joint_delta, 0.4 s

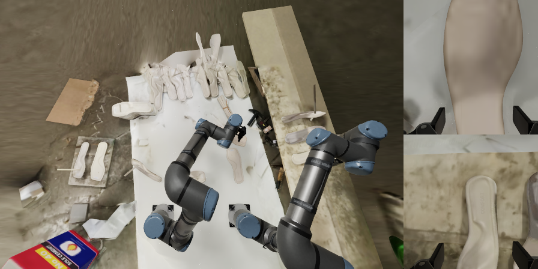R joints -117 -96 -84 -99 84 -128, 368 -620 320, -18 -3 -98, 97 18 -18, 87. L joints -117 -129 -85 -55 90 -273, 553 -188 11, 0 1 -100, -91 42 0, 87. Camera 286 -2 1215, 21 0 -98, 0 -100 0

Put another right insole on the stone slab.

R500500500500500500501 L500500500500500500460
